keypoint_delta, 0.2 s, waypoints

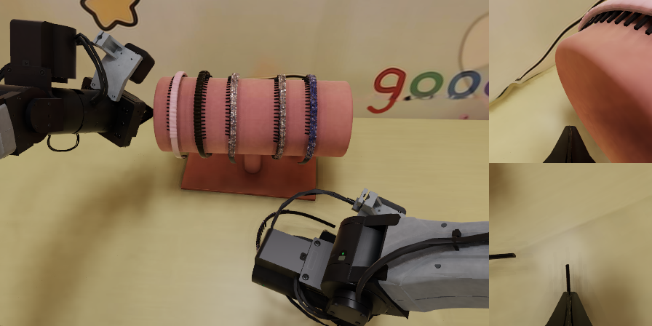R 143 540 226, 27 78 56, 87 6 -49, 2. L -168 441 429, 44 65 61, 81 0 -59, 0. Camera 591, -2 80 59, 100 3 0

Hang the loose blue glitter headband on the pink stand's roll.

R549478503476511488468514492 L500500500
